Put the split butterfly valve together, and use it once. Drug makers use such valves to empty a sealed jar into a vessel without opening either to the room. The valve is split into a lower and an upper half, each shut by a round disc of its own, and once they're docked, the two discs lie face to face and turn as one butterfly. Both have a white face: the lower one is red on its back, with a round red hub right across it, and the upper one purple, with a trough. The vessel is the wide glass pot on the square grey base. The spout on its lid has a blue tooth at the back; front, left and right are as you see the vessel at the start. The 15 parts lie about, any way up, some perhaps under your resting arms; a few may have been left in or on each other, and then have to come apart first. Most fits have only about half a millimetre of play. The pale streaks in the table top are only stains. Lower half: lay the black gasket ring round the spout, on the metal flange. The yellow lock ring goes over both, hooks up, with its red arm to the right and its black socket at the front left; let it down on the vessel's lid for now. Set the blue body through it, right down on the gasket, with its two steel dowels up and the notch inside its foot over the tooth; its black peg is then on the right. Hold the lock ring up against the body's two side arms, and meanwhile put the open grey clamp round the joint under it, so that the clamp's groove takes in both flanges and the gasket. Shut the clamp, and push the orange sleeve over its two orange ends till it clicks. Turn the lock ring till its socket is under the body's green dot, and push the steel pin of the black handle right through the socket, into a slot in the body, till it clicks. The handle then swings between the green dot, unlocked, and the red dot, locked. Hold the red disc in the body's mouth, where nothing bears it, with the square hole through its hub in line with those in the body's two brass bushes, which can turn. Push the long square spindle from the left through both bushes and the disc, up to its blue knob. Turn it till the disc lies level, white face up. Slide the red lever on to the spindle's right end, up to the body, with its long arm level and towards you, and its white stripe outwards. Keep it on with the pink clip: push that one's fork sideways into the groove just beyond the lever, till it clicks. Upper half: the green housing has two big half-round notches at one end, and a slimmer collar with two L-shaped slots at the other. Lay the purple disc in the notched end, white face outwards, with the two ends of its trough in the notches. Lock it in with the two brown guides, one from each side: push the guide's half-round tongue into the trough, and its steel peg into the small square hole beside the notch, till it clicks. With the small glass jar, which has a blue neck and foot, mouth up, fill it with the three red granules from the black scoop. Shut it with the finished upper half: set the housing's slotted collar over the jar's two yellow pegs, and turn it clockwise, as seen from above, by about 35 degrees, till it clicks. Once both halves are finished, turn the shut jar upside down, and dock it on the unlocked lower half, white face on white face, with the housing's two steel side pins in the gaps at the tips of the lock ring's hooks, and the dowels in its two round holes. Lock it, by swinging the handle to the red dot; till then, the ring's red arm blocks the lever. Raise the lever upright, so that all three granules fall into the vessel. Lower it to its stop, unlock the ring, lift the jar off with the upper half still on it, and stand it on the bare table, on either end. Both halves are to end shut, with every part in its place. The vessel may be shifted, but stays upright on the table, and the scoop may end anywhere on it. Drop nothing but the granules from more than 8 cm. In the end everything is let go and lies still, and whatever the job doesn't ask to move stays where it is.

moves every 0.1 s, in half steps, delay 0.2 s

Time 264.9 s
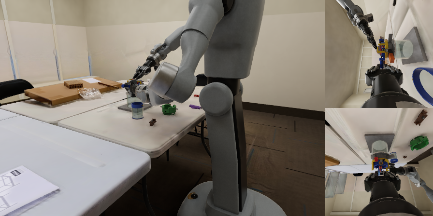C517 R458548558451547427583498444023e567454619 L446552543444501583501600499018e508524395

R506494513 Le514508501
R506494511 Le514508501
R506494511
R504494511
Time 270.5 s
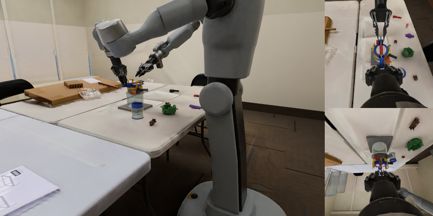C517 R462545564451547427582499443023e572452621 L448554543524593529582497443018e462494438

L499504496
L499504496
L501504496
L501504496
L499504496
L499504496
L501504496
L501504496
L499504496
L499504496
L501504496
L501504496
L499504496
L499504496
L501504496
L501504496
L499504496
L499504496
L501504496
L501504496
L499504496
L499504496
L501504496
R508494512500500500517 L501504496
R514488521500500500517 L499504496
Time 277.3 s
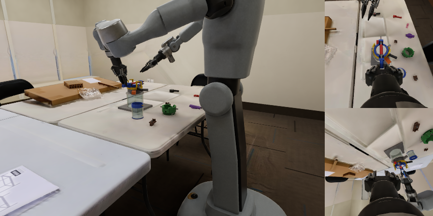C517 R466544609426559467532488406039e591441623 L448554543524593529582497443018e462494438

R659570633496574458500e573480492 L499504496
R687578596493568454500e573486492 L499504496
R698574559488562455500e571492489 L501504496
R704572520485554454500e567496489 L501504496
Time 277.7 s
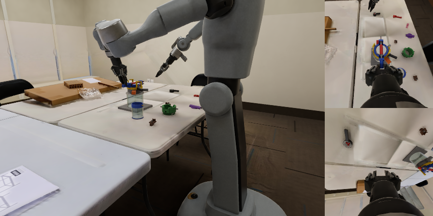C517 R495558641439579505474485405039e605436622 L448554543524593529582497443018e462494438

R698564486483544454500e562502488 L499504496
R681552458482536456500e557506489 L499504496
R660542442481528460500e549510489 L501504496
R631530434482520468500e540510492 L501504496
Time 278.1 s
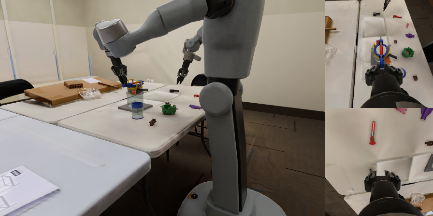C517 R538573644473595513436492423039e618436620 L448554543524593529582497443018e462494438

R604520439485514475500e532508492 L499504496
R573512449487508481500e524508494 L499504496
R541506469492504488500e513506496 L501504496
R514500489e506502499 L501504496
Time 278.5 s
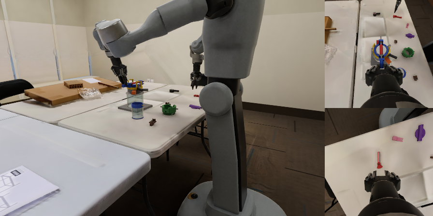C517 R564578631497600503425499433039e626438618 L448554543524593529582497443018e462494438

L499504496
L499504496
L501504496
L501504496
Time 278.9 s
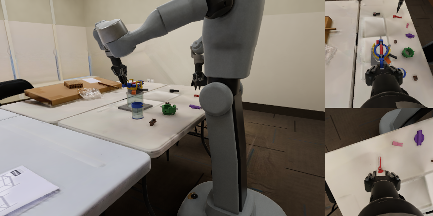C517 R567579629500600500425500434039e627439618 L448554543524593529582497443018e462494438

L499504496
L499504496
L501504496
L501504496
L499504496
L499504496
L501504496
L501504496
L499504496
L499504496
L501504496
L501504496
L499504496
L499504496
L501504496
L501504496
L499504496
L499504496
L501504496
L501504496
L499504496
R500522500 L499504496
R502538502 L501504496
R506542501 L501504496
R504526503 L499504496
R502520502 L499504496
R499520504 L501504496
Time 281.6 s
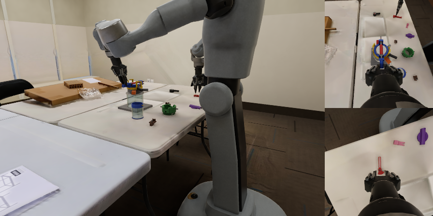C517 R567584628500600500425500434039e625441619 L448554542523593529582497443018e462494438

R502520502 L501504496
R501516504 L499504496
R499514504 L499504496
R499514504 L501504496
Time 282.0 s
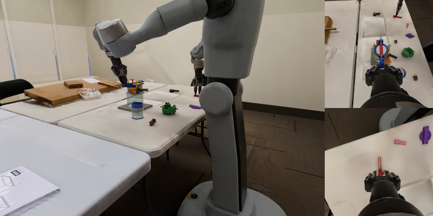C517 R567588628500600500425500434039e622443620 L448554542523593529582497443018e462494438

R502514502 L501504496
R502514502 L499504496
R500508502500500502461e485494503 L499504496
R499504504500500502461e487492502 L501504496
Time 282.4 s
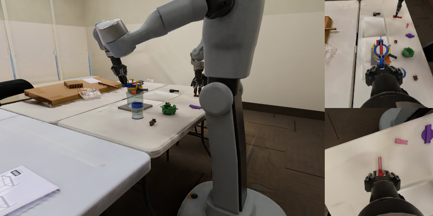C517 R567591628500600500424500434039e620443621 L448554542523593529582497443018e462494438

R502502502500500500472 L501504496
R502502500500500500481 L499504496
R502502500500500500481 L499504496
R502502502500500500481 L501504496
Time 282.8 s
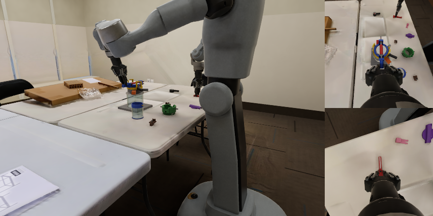C517 R567591629499600500425499434019e619442621 L448554542523593529582497443018e462494438

L501504496
L499504496
L499504496
L501504496
L501504496
L499504496
L499504496
L501504496
L501504496
L499504496
L499504496
L501504496
L501504496
L499504496
L499504496
L501504496
L501504496
L499504496
L499504496
L501504496
L501504496
L499504496
L499504496
L501504496
L501504496
R502472500 L499504496
R502440500 L499504496
R472434488492498509490 L501504496
R448444476484498517490 L501504496
R439464470480498520490 L499504496
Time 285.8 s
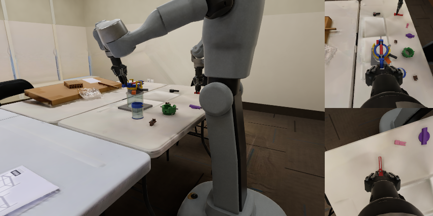C517 R567584628499600499425498434019e623440619 L448554542523593529582497443018e462494438

R437476469478498520490 L499504496
R451486480485498515490e483494505 L501504496
R451488480485498515490e475488505 L501504496
R446488473480496517490 L499504496
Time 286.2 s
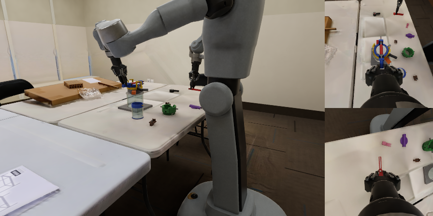C517 R555577621486598484428479434019e627440618 L448554542523593529582497443018e462494438

R455490479483496515490 L499504496
R453488479483498515490e462488509 L501504496
R444486473480498519490e447484510 L501504496
R455490481485496513490 L499504496
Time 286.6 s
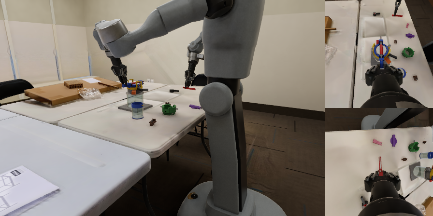C517 R544574615474592470433461437019e623440619 L448554542523593529582497443018e462494438

R457494481483496513490 L499504496
R444488473480496519490 L501504496
R453490479483498515490e442494507 L501504496
R452490476483498515490e429490507 L499504496
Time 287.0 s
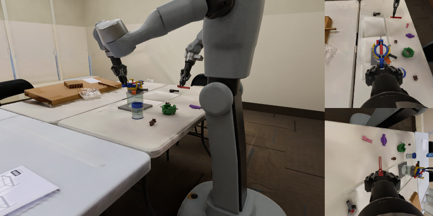C517 R532571609464583457441444442019e615439621 L448554542523593529582497443018e462494438

R448490476483496515490 L499504496
R458494477483496513490 L501504496
R451492478483496515490 L501504496
R444490473480496519490e432520505 L499504496
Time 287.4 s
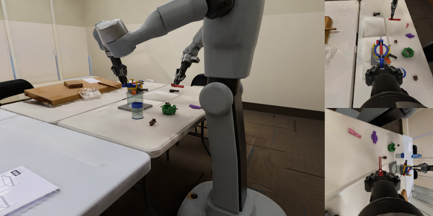C517 R521567603456571446449430450019e604440623 L448554542523593529582497443018e462494438

R452492476483496515490e431514501 L499504496
R456496477483496513490 L501504496
R446490473480498517490 L501504496
R450492474483498515490 L499504496
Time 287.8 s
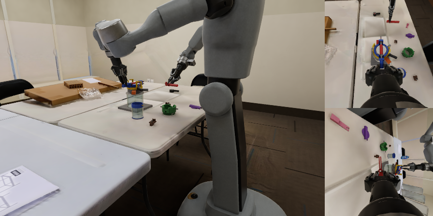C517 R510564597449557435460418459019e593445624 L448554542523593529582497443018e462494438

R448492476482496517490e438534496 L499504496
R442488472480496519490e428540492 L501504496
R454496475485496513490 L501504496
R452494474485496515490 L499504496
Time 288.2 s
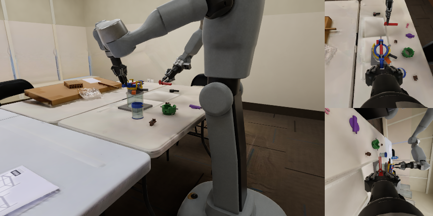C517 R499560591444540427472408472019e584452624 L448554542523593529582497443018e462494438

R443488470480496519490 L499504496
R448492472482496517490 L501504496
R454494475485498515490 L501504496
R454492477485498515490 L499504496
